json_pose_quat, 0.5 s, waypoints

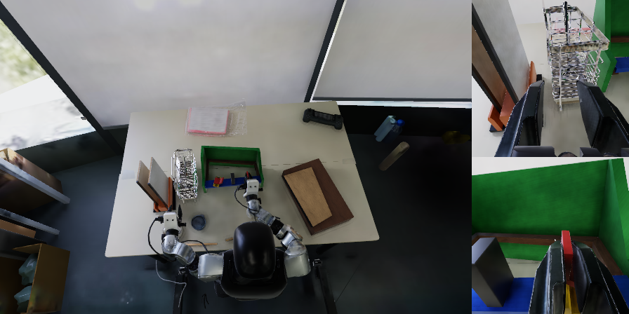R 394 -3 120, 99 10 -5, 9 -99 -10, 7. L 244 299 155, 98 3 -21, 1 -100 -7, 29. Camera -99 42 1175, 49 0 -87, -3 -100 -2
{"right": {"position": [0.394, -0.003, 0.120], "rotation": [0.069, -0.725, 0.002, -0.685], "gripper": 0.007}, "left": {"position": [0.244, 0.299, 0.155], "rotation": [0.031, -0.777, 0.018, -0.628], "gripper": 0.029}}

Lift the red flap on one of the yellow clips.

{"right": {"position": [0.395, -0.016, 0.127], "rotation": [0.217, -0.706, 0.153, -0.657], "gripper": 0.000}, "left": {"gripper": 0.030}}
